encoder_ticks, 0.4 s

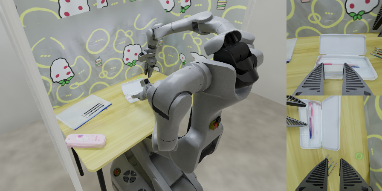R joints 21 -36 -121 -76 34 -40 55, 652 -255 114, 19 -3 -98, 97 -15 19, 37. L joints 82 -5 39 -108 -24 49 48, 571 -81 38, 82 -10 -56, -12 -99 0, 61. Camera -276 568 765, 63 -53 -56, -64 -77 0
2282,1639,670,1187,2432,1591,2677,37,2985,1996,2495,816,1778,2610,2589,61

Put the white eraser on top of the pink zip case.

2282,1639,670,1187,2432,1591,2677,37,3024,2032,2404,660,1771,2733,2542,57
